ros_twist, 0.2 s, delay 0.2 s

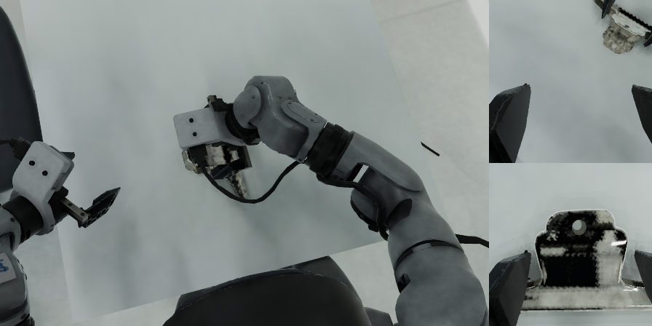R 297 13 21, -1 53 -85, 100 -1 -2, 80. L 282 174 107, 44 -60 -66, -78 -62 4, 78. Camera 103 8 722, 22 -6 -97, -28 -96 0

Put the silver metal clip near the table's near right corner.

right_twist: {linear: {x: 0.001, y: -0.003, z: -0.001}, angular: {x: 0.00, y: 0.00, z: 0.00}}
right_gripper: {position: 0.080}
left_twist: {linear: {x: 0.000, y: 0.000, z: 0.000}, angular: {x: 0.00, y: 0.00, z: 0.00}}
left_gripper: {position: 0.080}
